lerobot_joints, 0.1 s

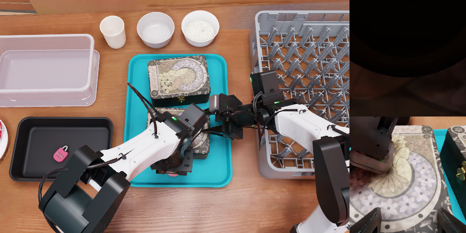R joints 12 104 53 -13 -55 -60, 323 -47 85, 8 85 -53, 100 -9 0, 50. L joints -41 106 63 -52 5 -35, 208 49 35, -13 0 -99, -11 -99 2, 31. Camera 27 34 911, 36 1 -93, -3 -100 -2
{"right_j1.pos": 12.2, "right_j2.pos": 104.0, "right_j3.pos": 52.6, "right_j4.pos": -13.1, "right_j5.pos": -54.9, "right_j6.pos": -59.8, "right_grip.pos": 54, "left_j1.pos": -41.3, "left_j2.pos": 106.4, "left_j3.pos": 63.1, "left_j4.pos": -52.2, "left_j5.pos": 4.9, "left_j6.pos": -35.0, "left_grip.pos": 33}

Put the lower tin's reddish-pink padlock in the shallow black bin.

{"right_j1.pos": 12.1, "right_j2.pos": 106.0, "right_j3.pos": 51.5, "right_j4.pos": -13.7, "right_j5.pos": -49.9, "right_j6.pos": -60.1, "right_grip.pos": 53, "left_j1.pos": -39.0, "left_j2.pos": 104.6, "left_j3.pos": 61.3, "left_j4.pos": -54.1, "left_j5.pos": 5.1, "left_j6.pos": -32.7, "left_grip.pos": 20}
